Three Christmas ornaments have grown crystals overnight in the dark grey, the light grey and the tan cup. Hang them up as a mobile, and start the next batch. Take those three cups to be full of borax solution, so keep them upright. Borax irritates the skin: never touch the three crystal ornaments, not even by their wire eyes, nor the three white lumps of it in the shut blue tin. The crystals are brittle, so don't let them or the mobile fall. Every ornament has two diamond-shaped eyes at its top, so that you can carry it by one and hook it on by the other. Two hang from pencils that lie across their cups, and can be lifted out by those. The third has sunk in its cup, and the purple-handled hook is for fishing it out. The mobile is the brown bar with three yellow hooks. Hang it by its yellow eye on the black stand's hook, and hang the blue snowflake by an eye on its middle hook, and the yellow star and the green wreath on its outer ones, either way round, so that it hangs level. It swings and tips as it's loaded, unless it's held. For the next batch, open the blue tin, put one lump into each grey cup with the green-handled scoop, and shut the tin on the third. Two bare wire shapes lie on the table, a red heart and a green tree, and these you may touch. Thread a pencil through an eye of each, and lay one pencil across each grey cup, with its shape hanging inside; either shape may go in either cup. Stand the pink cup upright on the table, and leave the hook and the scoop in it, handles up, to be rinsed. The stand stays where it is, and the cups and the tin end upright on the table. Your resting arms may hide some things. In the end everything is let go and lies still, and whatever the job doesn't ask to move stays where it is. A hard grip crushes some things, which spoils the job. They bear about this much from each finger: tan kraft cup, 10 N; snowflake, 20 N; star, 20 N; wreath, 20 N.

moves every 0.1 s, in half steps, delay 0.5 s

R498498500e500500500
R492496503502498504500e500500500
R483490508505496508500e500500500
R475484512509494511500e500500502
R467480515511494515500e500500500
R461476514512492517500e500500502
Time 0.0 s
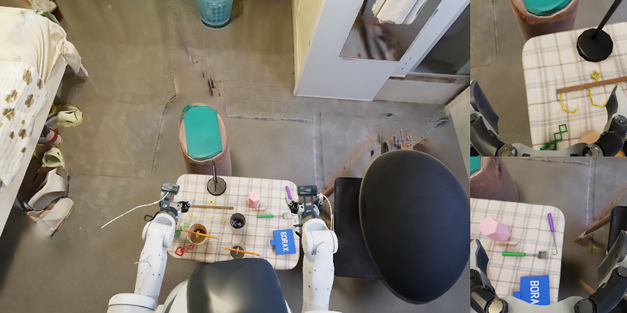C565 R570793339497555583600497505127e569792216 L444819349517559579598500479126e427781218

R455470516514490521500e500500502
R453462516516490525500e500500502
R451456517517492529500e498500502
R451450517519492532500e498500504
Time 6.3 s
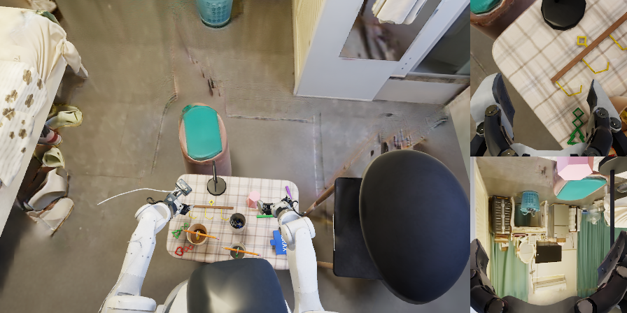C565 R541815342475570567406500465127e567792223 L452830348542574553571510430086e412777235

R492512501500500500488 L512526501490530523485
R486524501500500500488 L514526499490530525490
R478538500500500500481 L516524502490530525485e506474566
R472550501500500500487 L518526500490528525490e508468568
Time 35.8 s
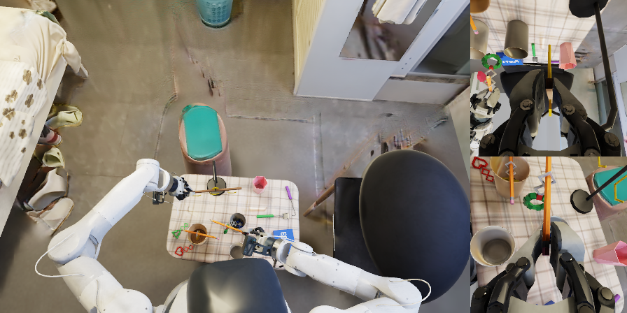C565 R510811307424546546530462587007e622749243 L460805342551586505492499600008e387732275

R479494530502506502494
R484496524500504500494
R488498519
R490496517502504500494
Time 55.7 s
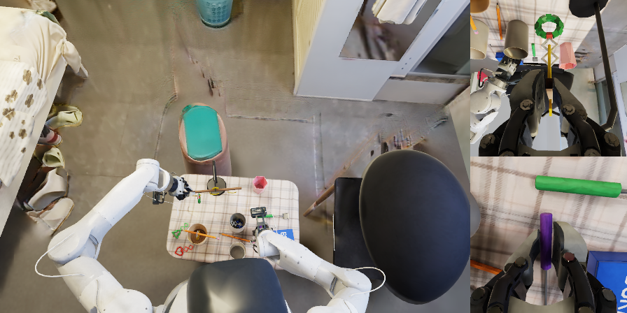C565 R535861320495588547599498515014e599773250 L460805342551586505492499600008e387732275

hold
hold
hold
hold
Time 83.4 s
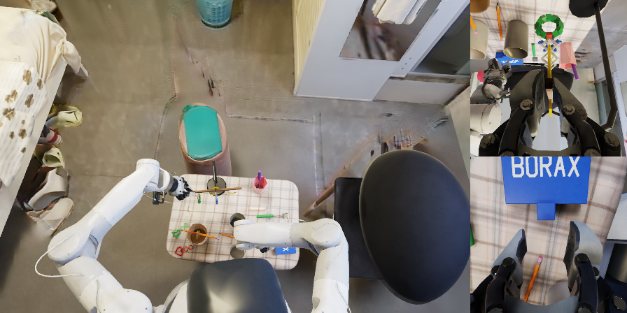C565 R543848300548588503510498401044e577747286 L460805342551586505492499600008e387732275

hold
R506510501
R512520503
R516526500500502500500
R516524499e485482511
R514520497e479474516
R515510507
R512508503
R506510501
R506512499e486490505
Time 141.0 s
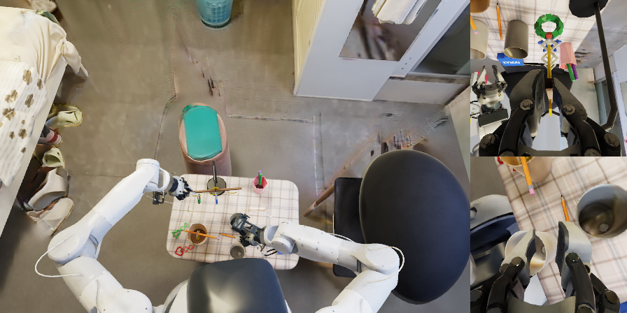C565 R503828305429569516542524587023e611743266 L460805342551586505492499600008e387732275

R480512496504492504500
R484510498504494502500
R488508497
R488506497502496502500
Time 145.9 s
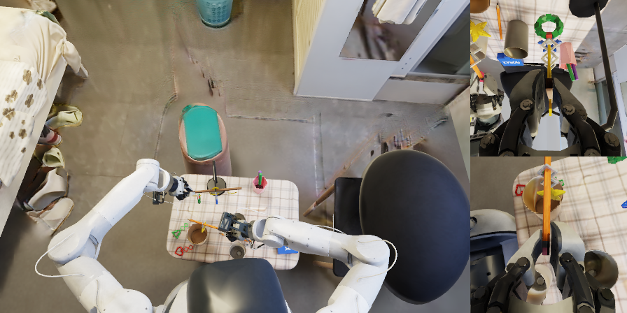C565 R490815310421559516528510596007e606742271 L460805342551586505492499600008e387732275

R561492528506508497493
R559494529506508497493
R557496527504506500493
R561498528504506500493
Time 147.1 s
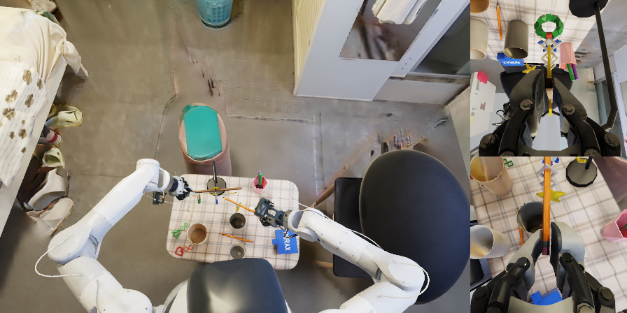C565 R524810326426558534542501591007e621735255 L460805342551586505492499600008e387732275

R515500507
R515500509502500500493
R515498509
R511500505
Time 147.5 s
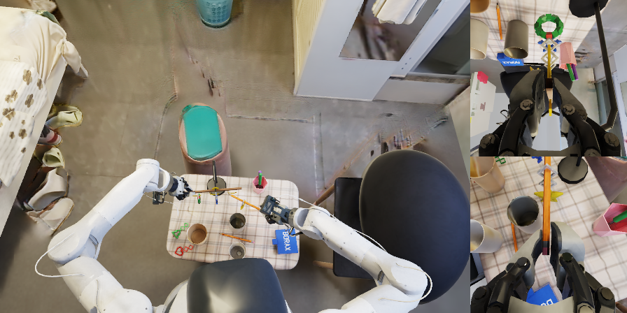C565 R529810329427558535543499590007e622735253 L460805342551586505492499600008e387732275

R506500503
hold
hold
hold
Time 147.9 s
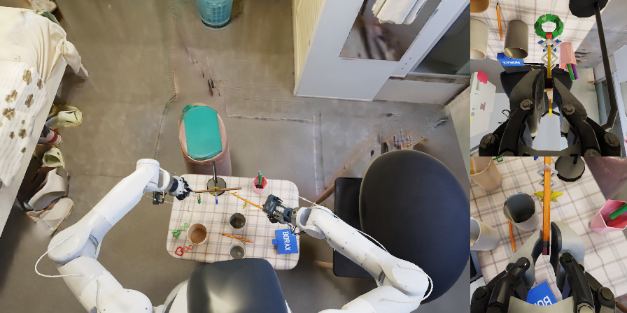C565 R531810329427558536543499590007e622735253 L460805342551586505492499600008e387732275

hold
R497498506
R493498511
R486496517
R480496524
R475494530
R473494535
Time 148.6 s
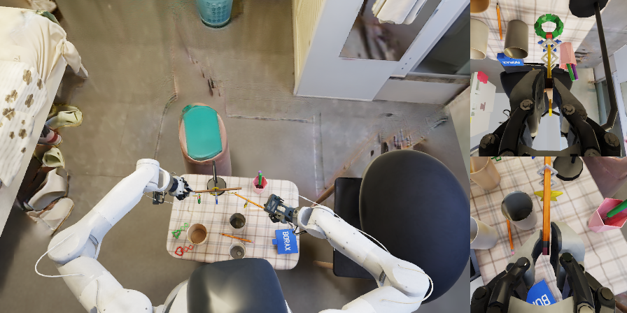C565 R533810330427558536543499590007e622735253 L460805342551586505492499600008e387732275

R475496530
R476498524502500500493
R479500516
R479502508
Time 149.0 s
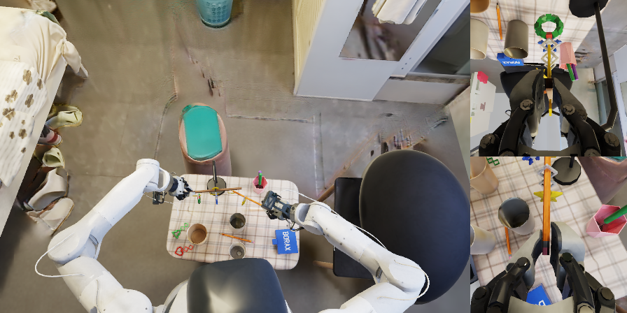C565 R529810334427558536543499590007e620735256 L460805342551586505492499600008e387732275

R482508502
R482510498
R486512497
R486512497
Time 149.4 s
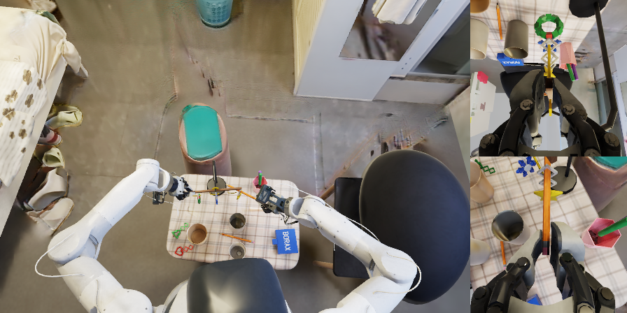C565 R525809339427557536543498590007e617736261 L460805342551586505492499600008e387732275

R492512499
R494514499
R494516499
R494512497
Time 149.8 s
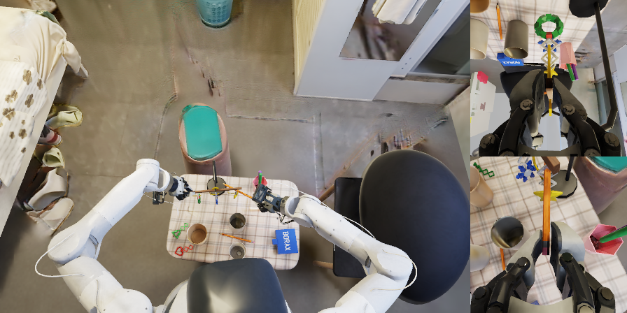C565 R521810340427557537543498590007e615737264 L460805342551586505492499600008e387732275

R496508496
R498508498
R498506498
R500504498
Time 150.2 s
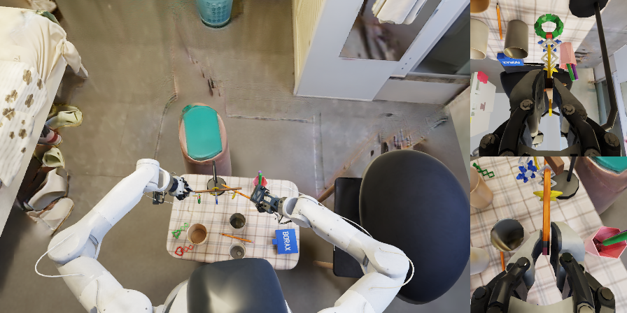C565 R519812340427557537543498590007e614738265 L460805342551586505492499600008e387732275

hold
hold
hold
hold
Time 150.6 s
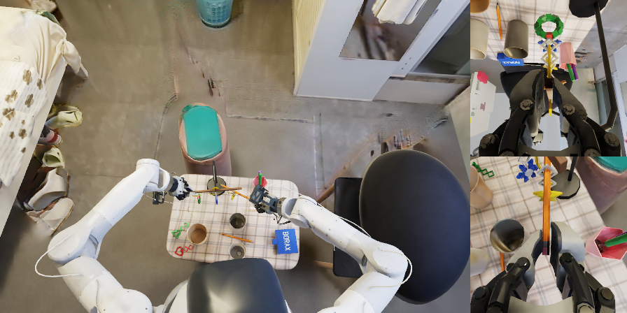C565 R519813340427557536543498590007e613739265 L460805342551586505492499600008e387732275

hold
hold
hold
hold
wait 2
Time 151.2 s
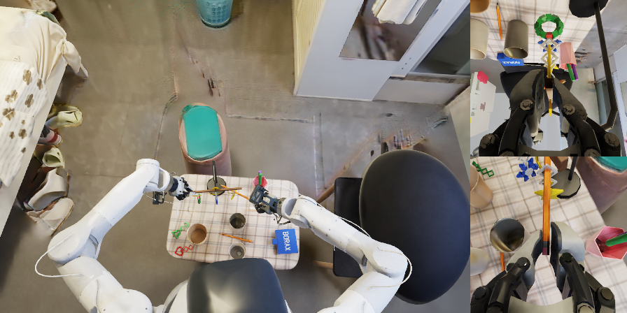C565 R519813340427557536543498590007e613739265 L460805342551586505492499600008e387732275

R500502500
R500504500
R506506497
R512506495
R521506490
R527504485 Le499482506
R534502481 Le499480508
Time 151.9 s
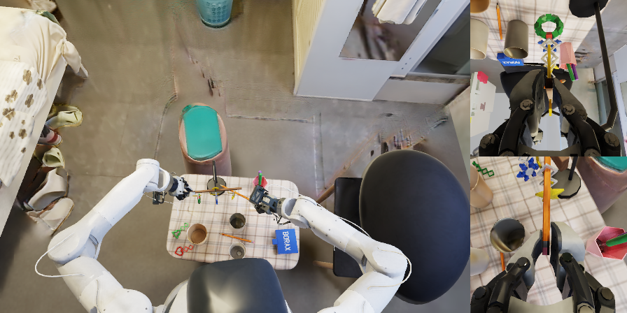C565 R519814340427557536543498590007e613739265 L460805342551586505492499600008e387732275

R540502478
R546500476
R550500475
R552500473
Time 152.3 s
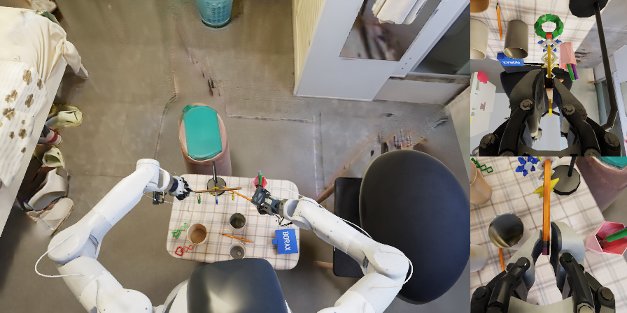C565 R522815339427557537543498590007e615739263 L460805342551586505492499600008e387732275

R552500471500498502493
R548500457498494504493 L500500500500500500527e501482508
R547502447496492504494 L500500500500500500527e501480508
R530500461496494502493 L498500500500500502521
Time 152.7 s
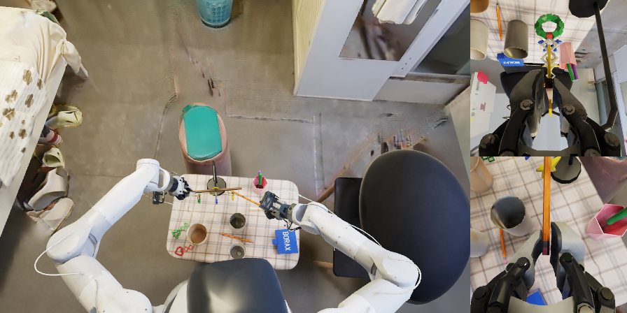C565 R530815334427557536543498590007e619737257 L460805342551586505492499600008e387730276

R526500459496492504493 L496494500500500500505
R529498443497486506493 L496490498
R538504436495486507493 L492486499
R536504436495486507493 L488480497
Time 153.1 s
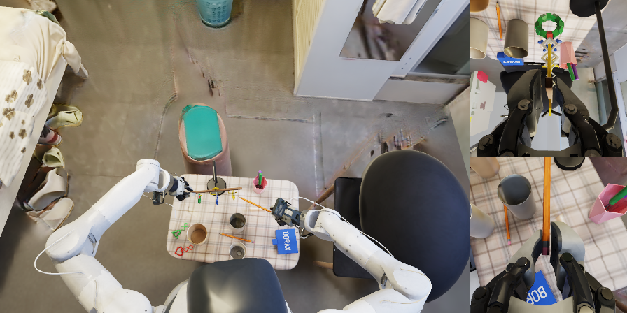C565 R540816326424556534540499592007e624735249 L460805342551586505492499600021e386728276

R536506438495486507493 L484474498
R536504436493488507493 L482472498e487466495
R525504462494494503494 L490482499e492470499
R525504462496492502493 L480500484501496506507
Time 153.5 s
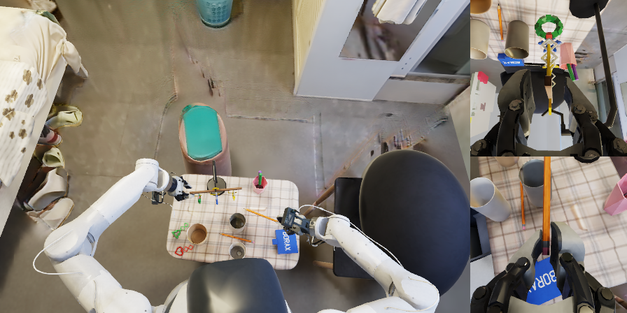C565 R546816316420554525532503595007e627734242 L459804341550586505492500600034e386727276

R529500445495486507493 L473508468499494508507
R530504451494490505493 L475506470499496506505
R519504470496496502493 L481524466499494508505
R514502477496496502493 L482544454499490512500
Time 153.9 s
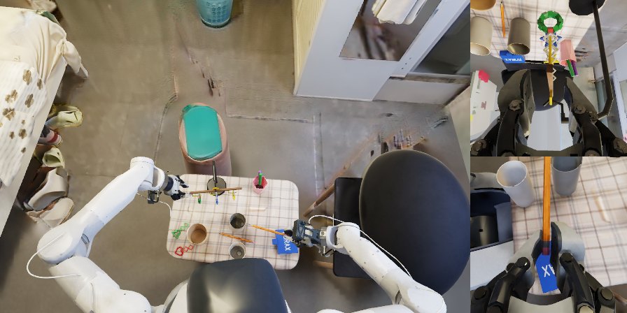C565 R552816303415551515522508597007e628733236 L456799341551586505492499600034e383724274

R514502479 L483554445497492512500
R509502489 L487556447495494513500
R502500496 L489558449495492513500
L493560446495492513500
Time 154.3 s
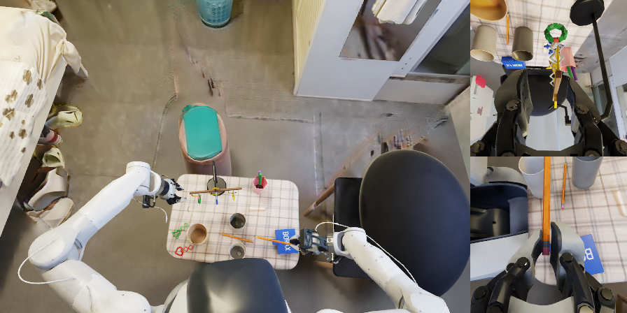C565 R557817294413549507514511598007e629732232 L452800337546589507488498599041e380721270

L497538464497496508500
L499538464497496508507
L496550460497494512507
L497564444493496513500
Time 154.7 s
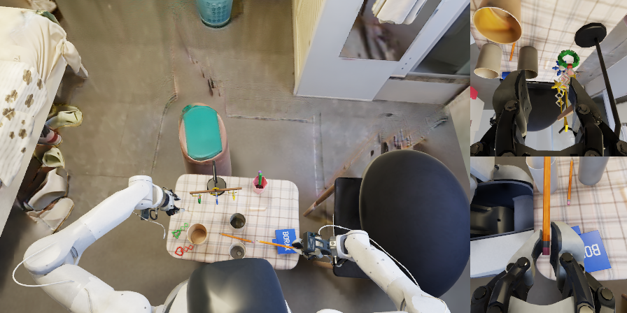C565 R559817291413548505513513598007e630732231 L448810328537593509482498598044e378722267

L501540464495498507500
L499538464495496507500
L496548458497494512500
L495560442493496515500
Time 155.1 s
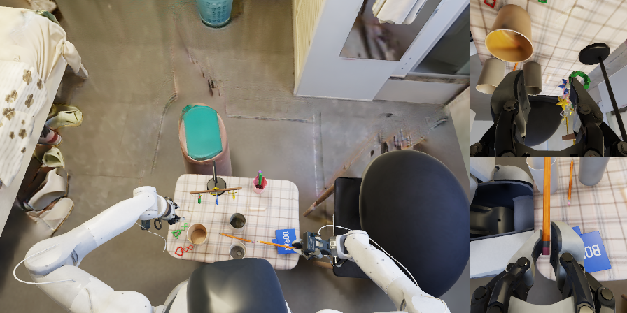C565 R559817291412548505513513598007e630732231 L446819321528595509477497597049e378724266

L500538462495498507500
L497538464497498506505
L492548457497496510505
Re499494510 L493556442493496513500
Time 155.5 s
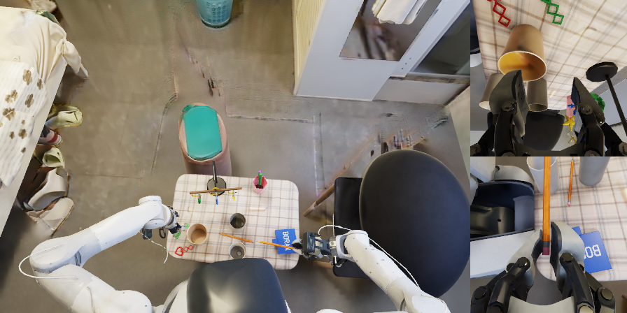C565 R559817291412548505513513598007e630732231 L445828314521598508473498596051e379727266

Re499492510 L496536462495498509500
L497530468497500506500e506520497
L493532472497498506500e506522495
L497532468496498504500
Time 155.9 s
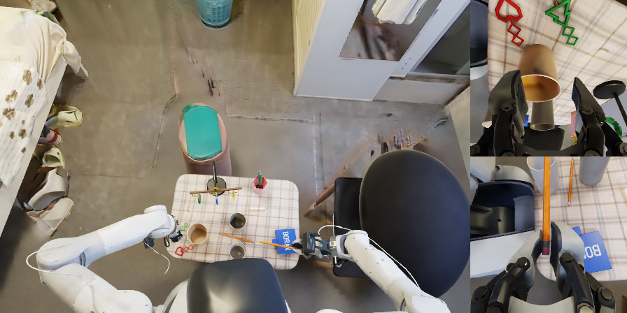C565 R559817291412548505513513598007e630732231 L444836306513599506470498595054e380730267

L496524478498498504500
L496520480
L497516484498500504500
L497514486
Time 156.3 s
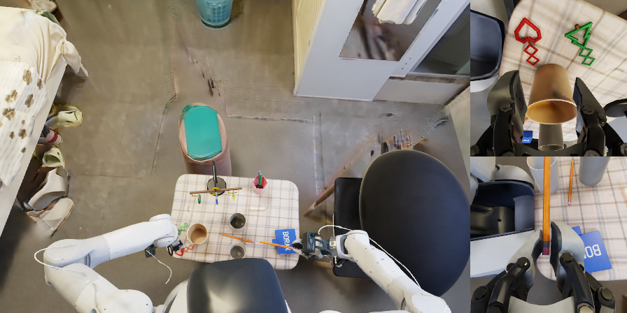C565 R559817291412548505513513598007e630731232 L443844299506600503469499595055e382735267

L499514488
L497514486500500502500
L497514486498500504500
L497514488
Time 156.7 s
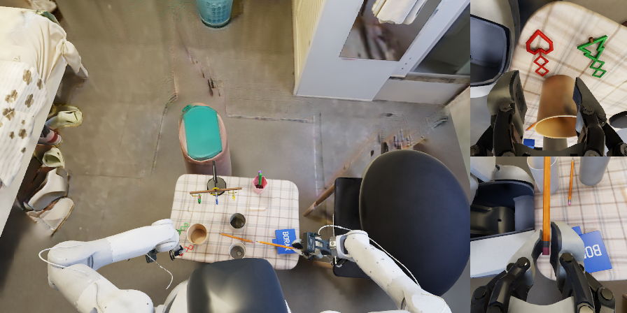C565 R559817291412548505513513598007e630731232 L442848295504600501467500594055e382737266

L499508494
L498504496
L498504498
L498504498
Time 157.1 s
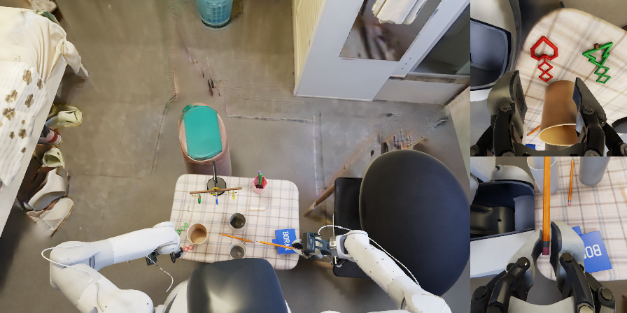C565 R559817291412548505513513598007e630731232 L442850293502600501467500594055e383739266

L500502498
L500502498
hold
hold
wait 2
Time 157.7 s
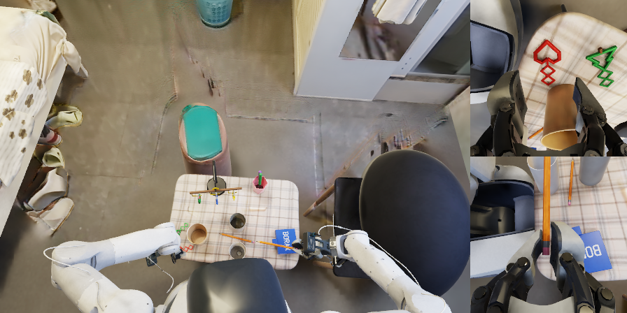C565 R559817291412548505513513598007e630730232 L442851292501600500466500594055e384739266

L500514498
L500528498
L498536496
L497534494
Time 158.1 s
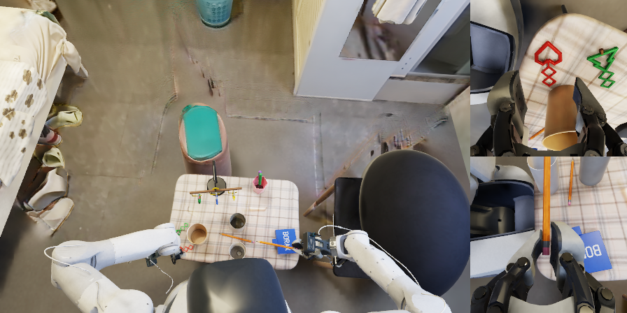C565 R559817291412548505513513598007e630730232 L442851291501600500467500594055e384739267

L497530494
L495526494
L496520496
L498512496
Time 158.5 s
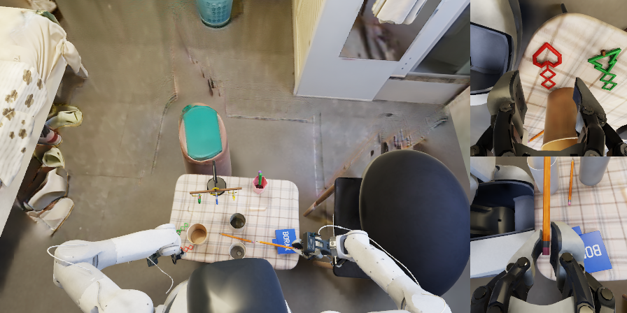C565 R559817291412548505513513598007e630730232 L442854292501600501467500594055e385741267

L500510496
L500514496
L498516496
L498516496
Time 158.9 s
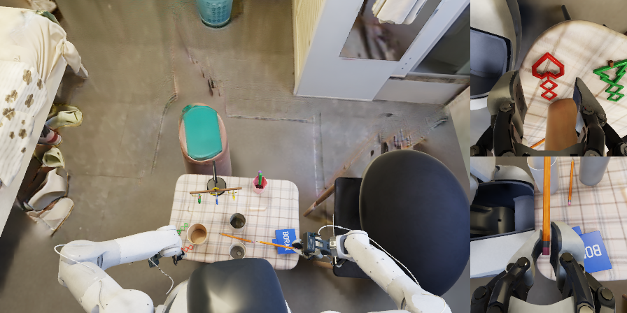C565 R559817291412548505513513598007e630730232 L442860292501600501467500594055e387743268

L498512498500500500460
L498506496500500500460
L498502496500500500460
L498502496500500500464
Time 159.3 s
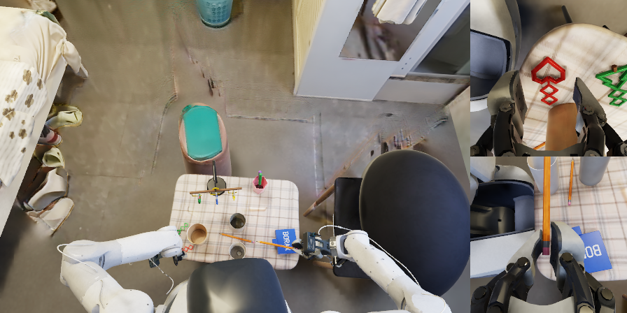C565 R559817291412548505513513598007e630730232 L442862291501600501467500594055e388745268

L498502496498500500464
L498502496498500502464
L498502496
L498500498
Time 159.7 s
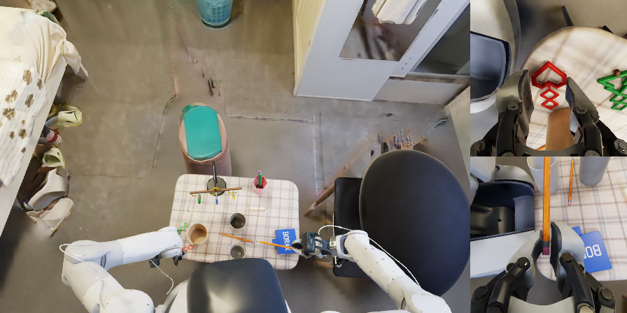C565 R559817291412548505513513598007e630730232 L442863292501600501467499594038e388745268

hold
L498502498
hold
hold
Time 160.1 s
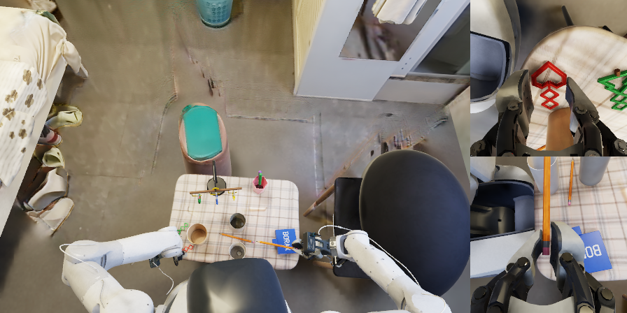C565 R559817291412548505513513598007e630730232 L442863292501600501467499594038e388745268

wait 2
L496490496
L495478492
L499464490501500492490
L505456489502502484490
L511458485504506476490
L521462484507508469490
L520468482507506467490
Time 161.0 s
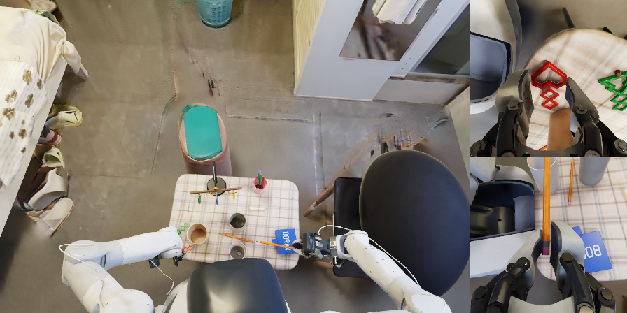C565 R559817291412548505513513598007e630730232 L441862290500600500467500594038e387745267

L524474478505508465490
L522478480505508463490
L522478480505508463490
Re499494510 L519482484505508465490
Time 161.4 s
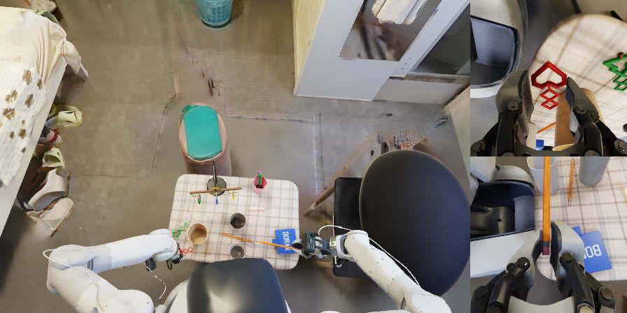C565 R559817291412548505513513598007e630730232 L444855288514599503470502595038e381738263

Re499492510 L519482486505508465490
R493502495502496498493 L517484490505506465490
R483506490 L517484490505506465490
R470510481504496500494 L521486492505508465490e501518488
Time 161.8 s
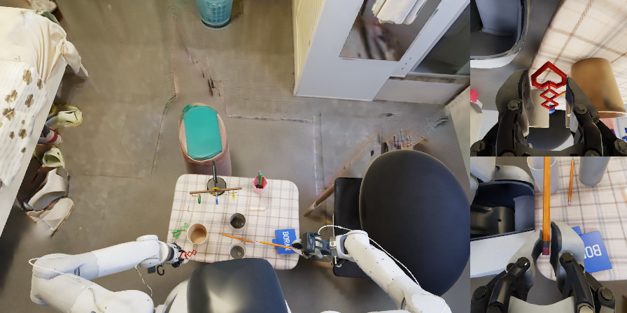C565 R559817291412548505513513598007e630730232 L451849284541591505477505597038e376733256

R461514473506496501494 L526486494505508465490e507526493
R451518466506494499494 L534484499505508465490
R446520461506492499493 L538484496505508465490
R440518459508492499494 L548484496505508465490
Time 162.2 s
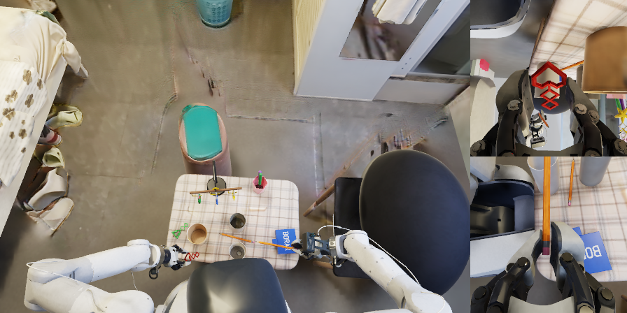C565 R558817290413548505512512599007e630730233 L457844282565576506484506599037e374732253

R440520457508492499494 L554484493505508465490
R461510470502494500493 L532492495504506480490
R470508477500496500494 L536494495502504482490
R464508483504498500493 L554486493504506474490
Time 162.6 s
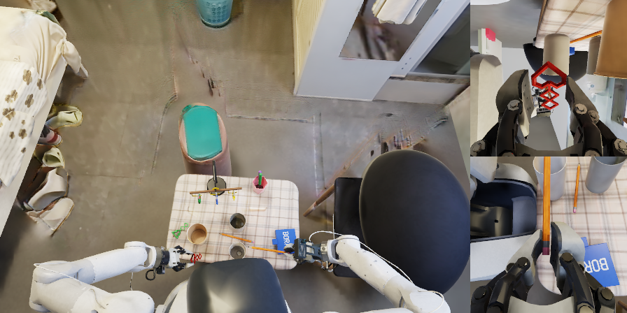C565 R550820286413549505509507599007e629731234 L464840281583556504492505600037e376737253

R466506481 L553486491504506478490
R474504484 L540492494502504484490e520532496
R481504490500498500493 L536490497503504486490e520530496
R483502490 L536490499501502488490
